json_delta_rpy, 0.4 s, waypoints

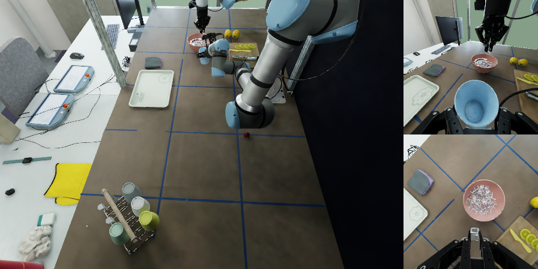R 431 -332 225, -1 -1 -100, -74 -67 1, 21. L 409 -109 184, 31 -70 -65, -91 -41 0, 74. Camera 381 1110 1013, 2 -57 -82, -100 -3 -1

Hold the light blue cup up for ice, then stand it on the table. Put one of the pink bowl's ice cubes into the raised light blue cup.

{"right": {"position": {"x": -1.6, "y": 145.2, "z": 33.7}, "rotation": {"roll": 15.4, "pitch": 10.2, "yaw": -12.8}, "grip": 0.00}, "left": {"position": {"x": -0.3, "y": -0.5, "z": 0.7}, "rotation": {"roll": 0.0, "pitch": 0.0, "yaw": -0.1}, "grip": 0.38}}
